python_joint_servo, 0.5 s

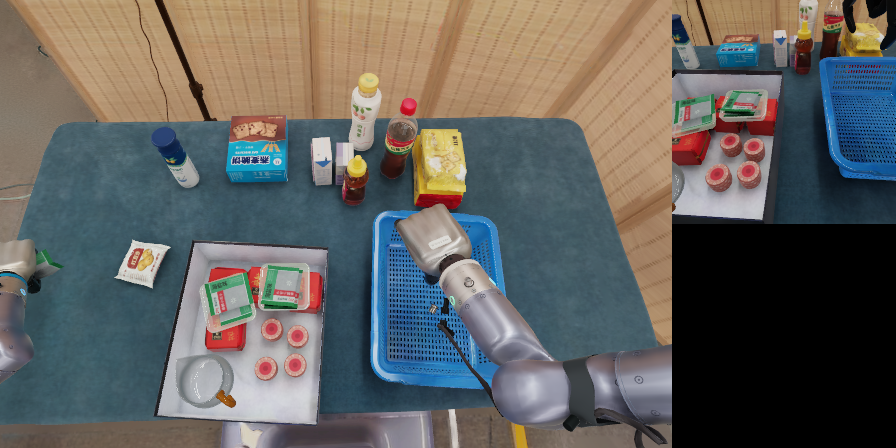R joints 79 -45 4 -134 0 62 -53, 402 -197 218, -4 16 -99, 95 31 1, 69, tips -22 81 126, -36 138 136, -34 80 85, -48 80 71, -62 79 58. L joints -58 -76 15 -59 1 32 39, 493 529 68, -7 16 -99, 96 27 -2, 5, tips -9 95 107, 8 108 136, 19 78 94, 34 77 79, 51 79 68. Camera 199 -22 831, 41 -7 -91, -12 -99 2
right.servo_j([1.385, -0.792, 0.063, -2.343, 0.005, 1.083, -0.931])
right.gripper.move(0.069)
right.move_thumb(-0.022, 0.081, 0.126)
right.move_index(-0.036, 0.138, 0.136)
right.move_middle(-0.034, 0.080, 0.085)
right.move_ring(-0.048, 0.080, 0.071)
right.move_little(-0.062, 0.079, 0.058)
left.servo_j([-1.013, -1.334, 0.267, -1.023, 0.024, 0.554, 0.672])
left.gripper.move(0.005)
left.move_thumb(-0.009, 0.095, 0.107)
left.move_index(0.008, 0.108, 0.136)
left.move_middle(0.019, 0.078, 0.094)
left.move_ring(0.034, 0.077, 0.079)
left.move_little(0.051, 0.079, 0.068)

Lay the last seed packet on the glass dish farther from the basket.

right.servo_j([1.449, -0.819, 0.082, -2.346, 0.165, 1.155, -0.920])
right.gripper.move(0.075)
right.move_thumb(-0.022, 0.082, 0.125)
left.servo_j([-1.013, -1.334, 0.267, -1.022, 0.024, 0.554, 0.673])
left.gripper.move(0.000)
